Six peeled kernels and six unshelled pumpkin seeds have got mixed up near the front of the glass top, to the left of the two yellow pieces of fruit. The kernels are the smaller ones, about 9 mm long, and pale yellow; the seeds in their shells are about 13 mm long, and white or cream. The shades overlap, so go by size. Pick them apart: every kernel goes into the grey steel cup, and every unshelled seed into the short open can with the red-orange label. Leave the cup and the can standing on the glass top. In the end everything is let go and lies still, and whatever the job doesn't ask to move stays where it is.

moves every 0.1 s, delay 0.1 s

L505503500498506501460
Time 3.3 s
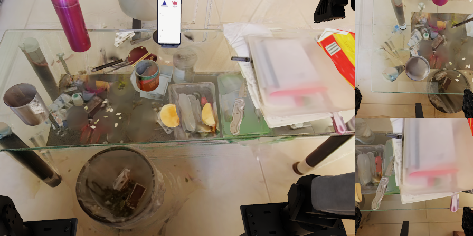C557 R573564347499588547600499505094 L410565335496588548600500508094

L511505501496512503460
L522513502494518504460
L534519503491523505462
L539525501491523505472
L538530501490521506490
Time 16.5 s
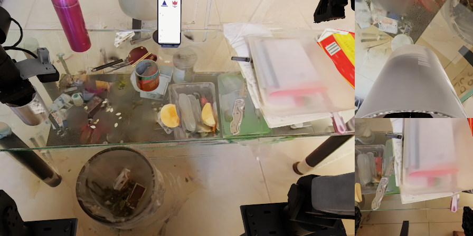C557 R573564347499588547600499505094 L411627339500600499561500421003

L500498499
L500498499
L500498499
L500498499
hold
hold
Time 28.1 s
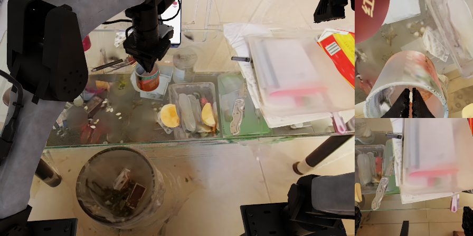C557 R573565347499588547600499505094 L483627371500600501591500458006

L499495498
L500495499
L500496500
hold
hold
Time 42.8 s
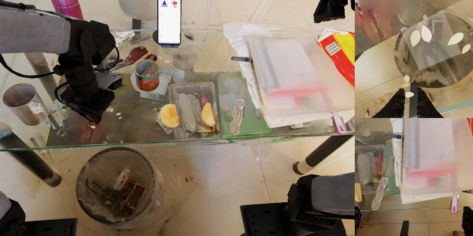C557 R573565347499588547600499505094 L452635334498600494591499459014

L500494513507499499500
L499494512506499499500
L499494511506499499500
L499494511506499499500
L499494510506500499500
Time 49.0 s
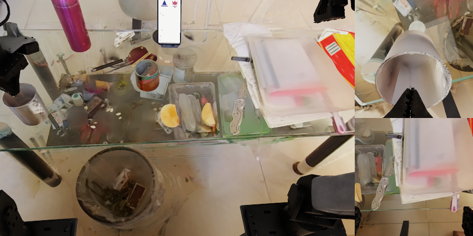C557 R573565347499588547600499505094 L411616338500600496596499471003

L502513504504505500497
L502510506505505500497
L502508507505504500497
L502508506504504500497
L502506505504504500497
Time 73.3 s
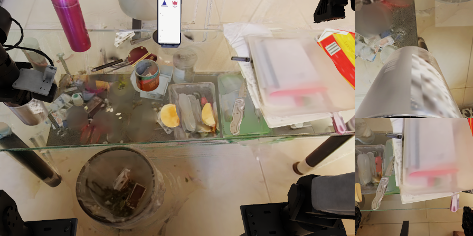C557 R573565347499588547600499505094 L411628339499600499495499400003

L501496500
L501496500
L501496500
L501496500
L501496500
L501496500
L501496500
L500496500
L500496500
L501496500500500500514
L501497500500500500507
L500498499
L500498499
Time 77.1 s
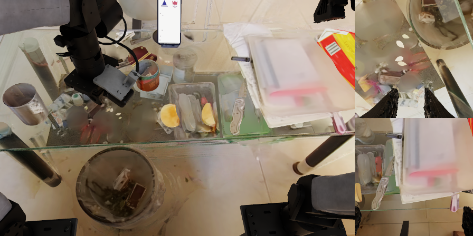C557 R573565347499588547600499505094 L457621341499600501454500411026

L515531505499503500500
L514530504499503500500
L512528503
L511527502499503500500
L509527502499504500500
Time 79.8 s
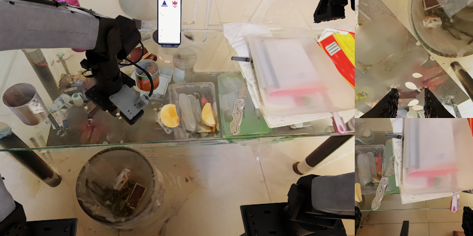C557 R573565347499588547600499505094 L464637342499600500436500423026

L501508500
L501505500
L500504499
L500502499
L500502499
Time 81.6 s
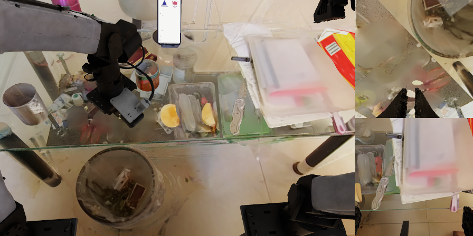C557 R573565347499588547600499505094 L464638343500600501435500424010

L500501499499500500491
L500494500
L500487500
L501469502499496500491
L502450503499493500491
L508434513500488500491
L511426518500484500491
L513439522499483500491
L512458520496483501491
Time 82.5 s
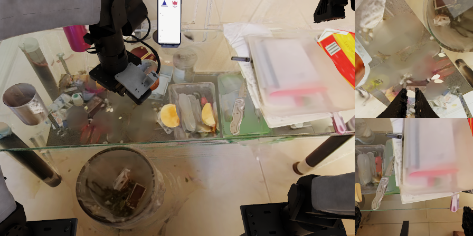C557 R573565347499588547600499505094 L470619352502600506443506418010

L510474517494485503491
L512483519495485502491
L515484523498485500491
L516485526500485499491
L513492523501485498491
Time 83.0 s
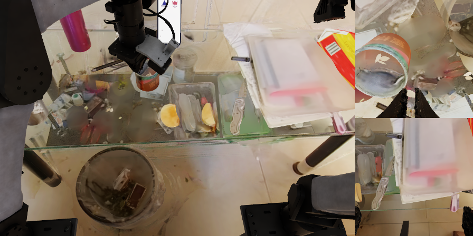C557 R573565347499588547600499505094 L478617363501600503454503411010

L510497518502485498491
L506499512501486499491
L505494510502489498491
L502494507502489499491
L499495503500490499491
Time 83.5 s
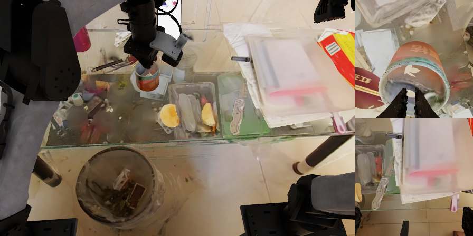C557 R573565347499588547600499505094 L482622370501600503467504406010

L499496503500490500491
L499498503500491500491
L499496503500491500491
L499491503502493499491
L499490504502492499491
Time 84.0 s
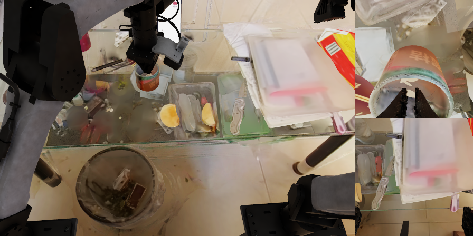C557 R573565347499588547600499505094 L482627370500600500475500403010

L499492504501491499491
L499493504501491499491
L499492504501493499491
L499488504502495499491
L500485505503496499491
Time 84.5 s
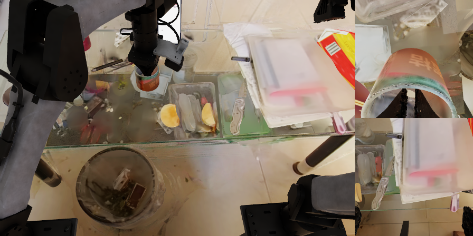C557 R573565347499588547600499505094 L482629370499600499480498402010

L500484505503496498491
L500484505503497498491
L499487503502497499491
L498490501
L497492499
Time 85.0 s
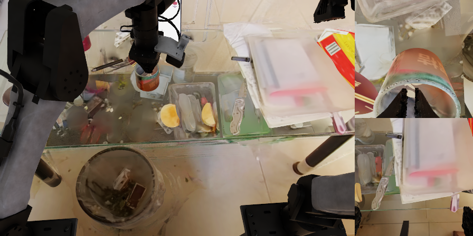C557 R573565347499588547600499505094 L483627371500600501483501402010

L497495499
L497496499
L498496500
L499496500
L500496500
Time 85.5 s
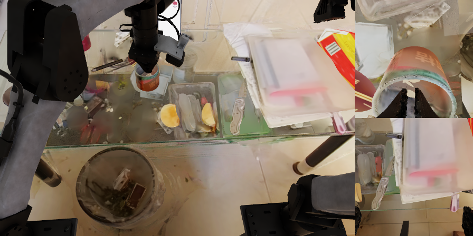C557 R573565347499588547600499505094 L483626371500600500483500401010

L500496500
L500496500
L500496500
L500496500
L500496500
L500496500
L500497500
L500497500
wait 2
L500502500
L500502500
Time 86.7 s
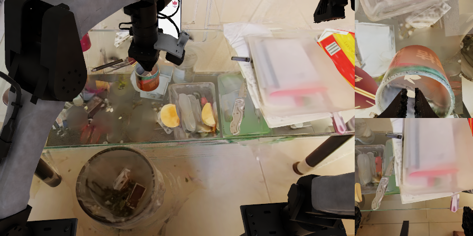C557 R573565347499588547600499505094 L483625371500600501483501401010

hold
hold
L500502500
hold
hold
hold
L499502500500500500514
L499502500500500500508
L500502500500500500505
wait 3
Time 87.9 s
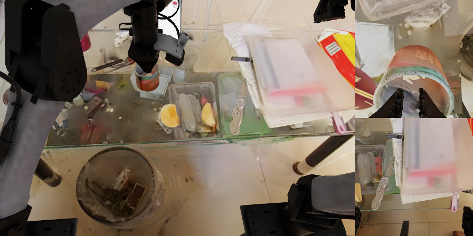C557 R573565347499588547600499505094 L483625370500600501483501401017

hold
L501490501502497499504
L501480502504494498500
L497463495506490497500
L493446489507487496500
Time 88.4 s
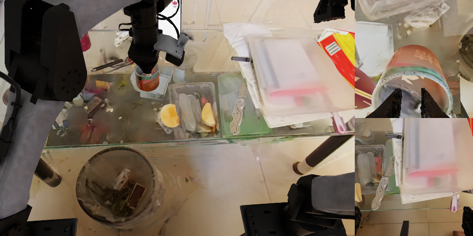C557 R573565347499588547600499505094 L482624370500600501487501401020

L486456477503487498500
L482475468498487501500
L478500460492488504500
L485510474493491504500
L487515478497491502500
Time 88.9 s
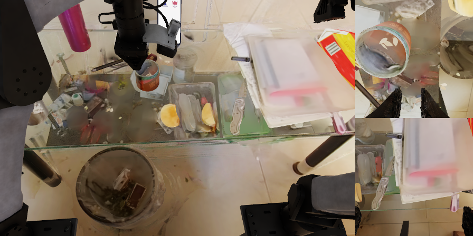C557 R573565347499588547600499505094 L475614357499600498500498400021

L487514478501491500500
L484515473504490499500
L493506489507492497500
L496511496508491496500
L495519496508491497500
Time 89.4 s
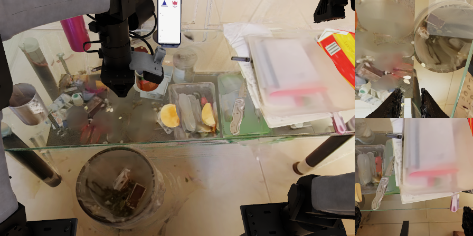C557 R573565347499588547600499505094 L469620345497600495509496400021

L490527488505490498500
L494519494505492498500
L499516505507491497500
L501516509508491497500
L500518507506491498500
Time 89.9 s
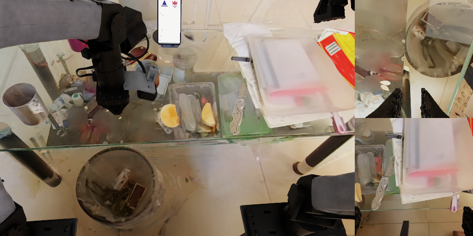C557 R573565347499588547600499505094 L465630338497600495517495402021

L500516507506491498500
L501510510506493498500
L501508511505493498500
L502507512505493498500
L501508511504493499500
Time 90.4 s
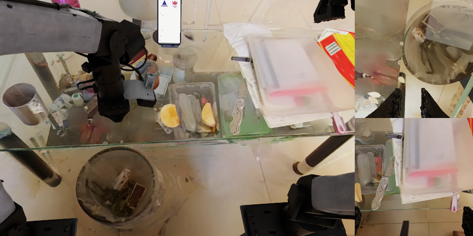C557 R573565347499588547600499505094 L465635337498600496523497403021

L500509509503494499500
L500507508503495500500
L499506507502496500500
L499505507502497500500
L499504507502498500500
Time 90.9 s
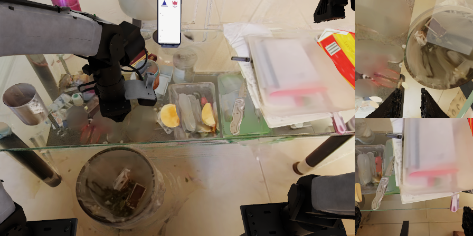C557 R573565347499588547600499505094 L465636338499600498527498404021

L499507507
L499510506
L498511505
L498510504
L498508505
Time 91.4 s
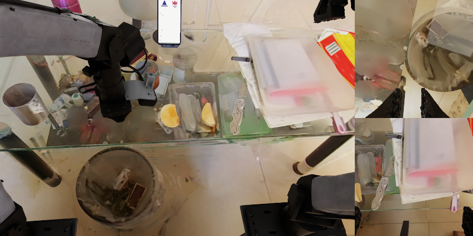C557 R573565347499588547600499505094 L466637338500600499527499404021

L498507505
L498507504
L498507504
L498507504
L498507503
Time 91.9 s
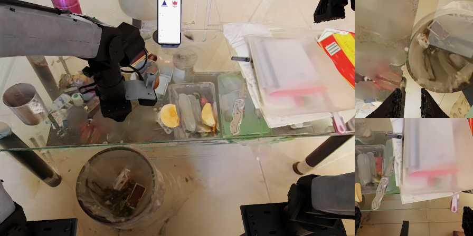C557 R573565347499588547600499505094 L466637339501600500528500404021

L498506502
L498504501
L499502501
L499502501
L499502501
L499502501
L499502501
L499502501
L499502501
L499502501
L499502501
L500502501
L500502500500500500479
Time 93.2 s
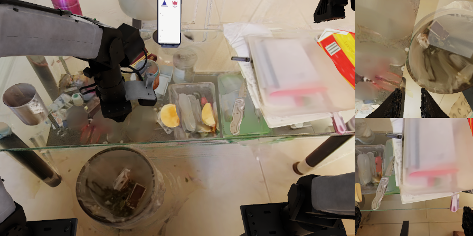C557 R573565347499588547600499505094 L466638339500600500529500404021

L500502501500500500479
L499502499499500501493
L499502498
L499502499
L499502498
L499494498
L499486498
L496467498
L494448498499502500497
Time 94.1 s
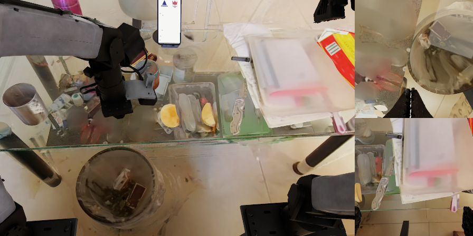C557 R573565347499588547600499505094 L465637340500600500529500404004

L483432498499503500497
L472422494500505500497
L461429490500506500497
L456442486499507500497
L455456483498508501497
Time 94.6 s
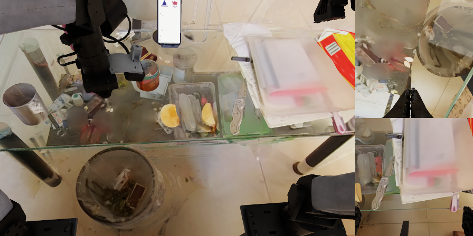C557 R573565347499588547600499505094 L455618343500600502530501405004

L469468484498508501497
L470471487500509500497
L467472490501509499497
L459472491502508499497
L468474490502507499497
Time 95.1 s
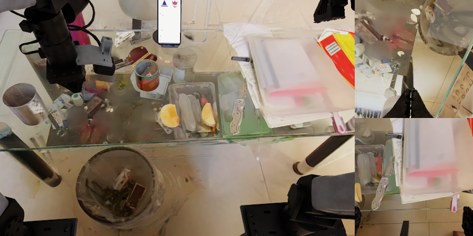C557 R573565347499588547600499505094 L442615342499600498527498404004

L470477489502509499497
L468481488501509499497
L460482488501509499497
L470483487501508499497
L472486486501509499497
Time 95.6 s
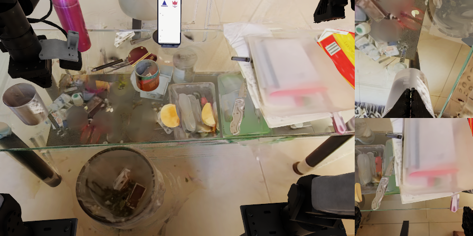C557 R573565347499588547600499505094 L423613343499600499526499403004

L471489486501510499497
L464493486501509499497
L473492488501508500497
L488503492502509500497
L499512495503510500497
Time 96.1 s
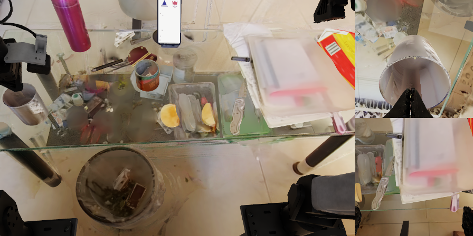C557 R573565347499588547600499505094 L411614340499600497522497403004

L501517497503508499497
L501510501504507500497
L501506505505506500497
L501507503505506500497
L502508501503505500497
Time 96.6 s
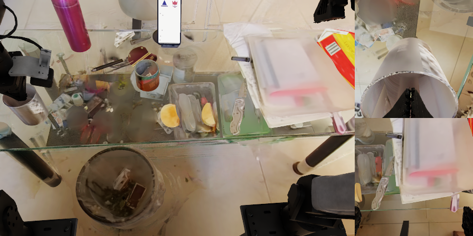C557 R573565347499588547600499505094 L411622339499600498516498401004

L502506500503505500497
L501504502503504500497
L501503501502504500497
L502503500501504500497
L502504499501504499497
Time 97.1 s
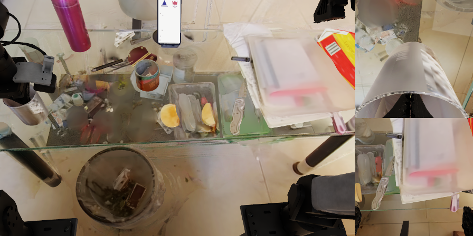C557 R573565347499588547600499505094 L411625340499600499514500401004

L502505498501504499497
L502502498501504499497
L502499499501504499497
L502497499501503499497
L502497498
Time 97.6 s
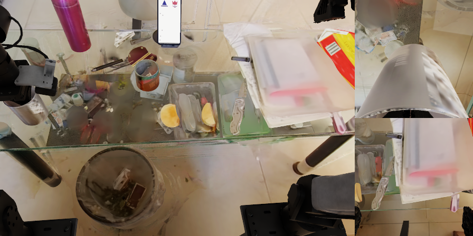C557 R573565347499588547600499505094 L411627340499600500513500401004

L502497498
L503497497
L503497497
L503497498
L502496499
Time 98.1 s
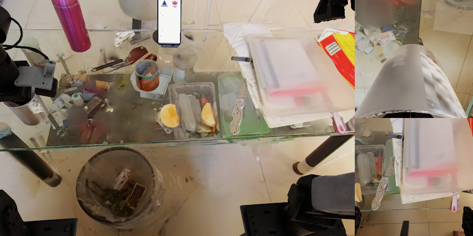C557 R573565347499588547600499505094 L411628340499600499511499401004

L502496499
L502496499
L502496499
L502496500
L502496499500500500514
L501497499500500500507
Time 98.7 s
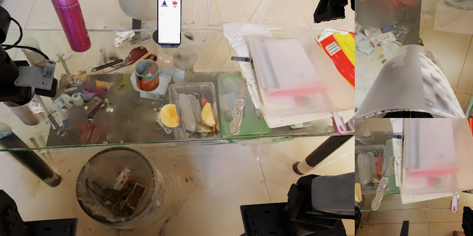C557 R573565347499588547600499505094 L411627340499600500511500401005

L501498499
hold
hold
hold
hold
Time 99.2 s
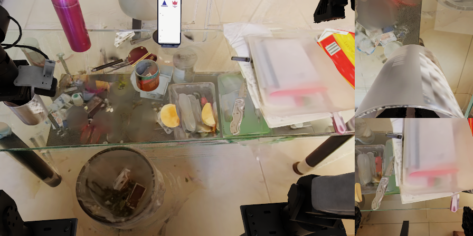C557 R573565347499588547600499505094 L411627339499600500511500401010

L500491500500501500500
L500482500500502500500
L501463502501503500500
L503448504501505500500
L516451504501505500500
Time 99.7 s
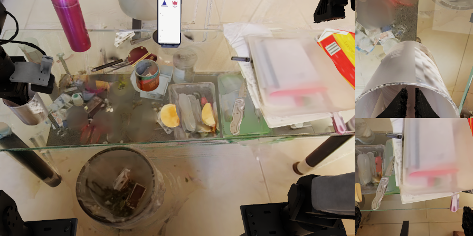C557 R573565347499588547600499505094 L411621339499600500510500400010

L529463501499505500500
L535479497496505499500
L538492499496503499500
L538500502498501500500
L538506504
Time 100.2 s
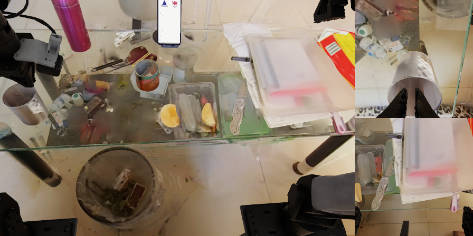C557 R573565347499588547600499505094 L423609341500600500500500400010

L540512507500500500515
L539517508500499500515
L538521510500499500508
L539528512
L539533514499499500500
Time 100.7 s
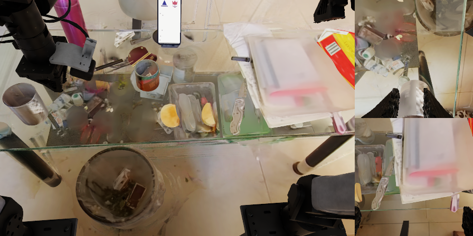C557 R573565347499588547600499505094 L439610340500600500496500400024

L538534515
L537537516501499500500
L535537515502499500500
L532536514502500500500
L526531514
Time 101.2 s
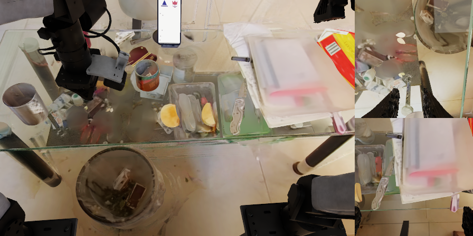C557 R573565347499588547600499505094 L453620342499600498493498400024

L519530513
L515529512502499500500
L513529510
L512527509501501500500
L511525509
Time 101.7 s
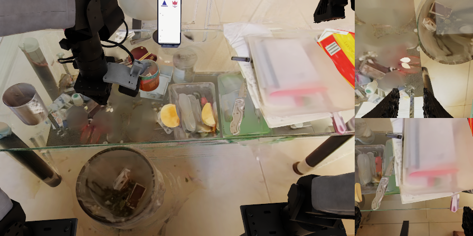C557 R573565347499588547600499505094 L457625343500600499492499400024

L510523508
L508524507
L507525506500501501500
L506525506
L506522506
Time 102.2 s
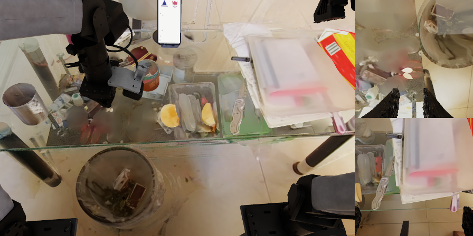C557 R573565347499588547600499505094 L459628344500600500491500400024

L505519506
L504517505
L504517505
L504517505
L504516505
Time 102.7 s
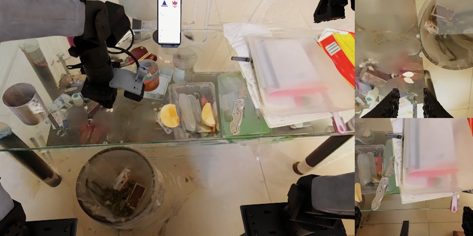C557 R573565347499588547600499505094 L460630344500600500491500400024

L503514504
L501508503
L500502503
L499500502
hold
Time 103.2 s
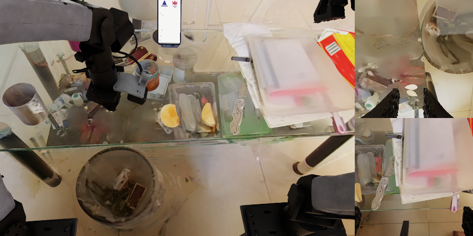C557 R573565347499588547600499505094 L461634345500600500491500400024

hold
hold
L499504499
L499507499
L499509499
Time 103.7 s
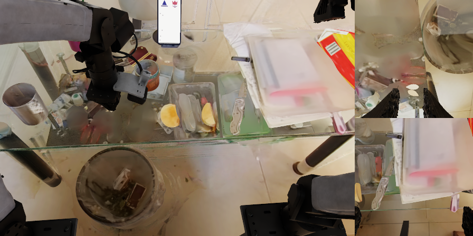C557 R573565347499588547600499505094 L461634345499600500491500400024

L500508500
L500506501
L500504501
L500503501
L500502500
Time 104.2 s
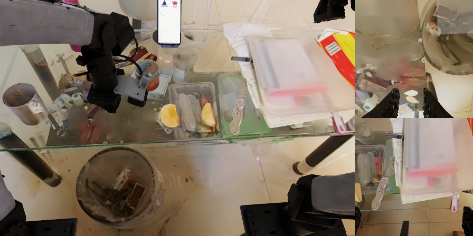C557 R573565347499588547600499505094 L461636345499600500491500400024

hold
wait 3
L500503500
L500504500
L500505500
L500505500
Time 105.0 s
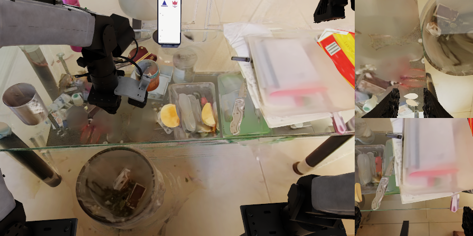C557 R573565347499588547600499505094 L460637345499600500491499400024

L500503500
L500502501
L500502501
L500502501
L500502501
L500502501
L500502501
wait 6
L500502500500501500475
L500502500500501500475
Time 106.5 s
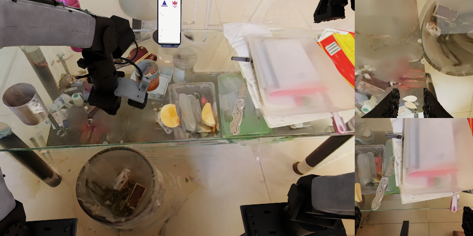C557 R573565347499588547600499505094 L461638346499600501491500400011

L500502498499501500490
L500502498499500500489
L499502498499500500489
L500494498
L500487498
L501469500499496499490
L503451502499491499490
L509433510500485499490
L515424515500481499490
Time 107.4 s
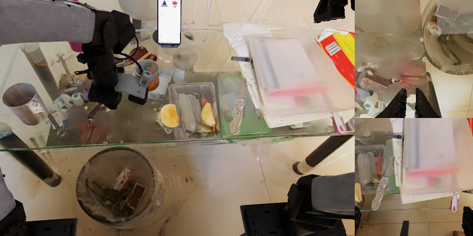C557 R573565347499588547600499505094 L461633347499600500494500400011

L520436517499481500490
L521457514495482501490
L519476509491483502490
L519487511492483502490
L522487515496483500490
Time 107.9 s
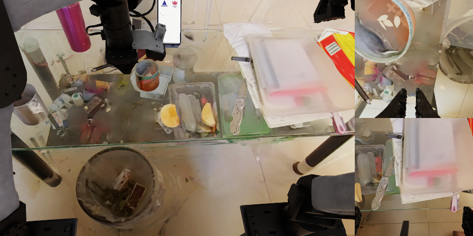C557 R573565347499588547600499505094 L472617362500600504516504401011

L523487517498484499490
L521494516500483498490
L517500511500484497490
L512503506499485498490
L510498505500488497490
